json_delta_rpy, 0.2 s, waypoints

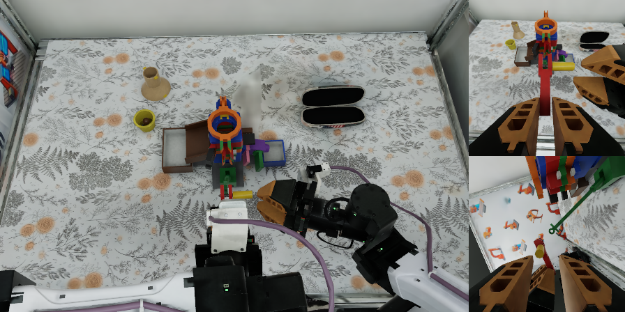R 212 -52 195, 30 95 -11, -29 -2 -96, 35. L 158 13 203, 76 3 -65, 4 -100 0, 13. Camera 5 -2 845, 42 0 -91, -1 -100 -1

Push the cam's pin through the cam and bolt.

{"right": {"position": {"x": 7.1, "y": 11.7, "z": 8.6}, "rotation": {"roll": 1.8, "pitch": -1.8, "yaw": -0.9}, "grip": 0.39}, "left": {"grip": 0.00}}
